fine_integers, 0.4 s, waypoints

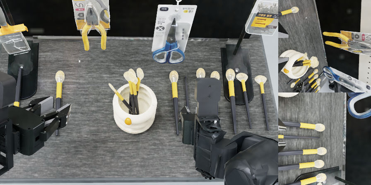R 535 -111 56, 70 4 -71, 5 -100 -1, 21. L 461 184 212, 71 -46 -53, -44 -88 17, 36. Camera 153 29 875, 47 -1 -88, 3 -100 3
53473,-11125,5580,-28852,-661,-11810,2103,46057,18411,21209,24289,-4466,12600,3576

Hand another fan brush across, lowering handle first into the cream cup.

57683,-10927,5179,-28863,-691,-11990,1982,46058,18430,21198,24287,-4460,12612,3668
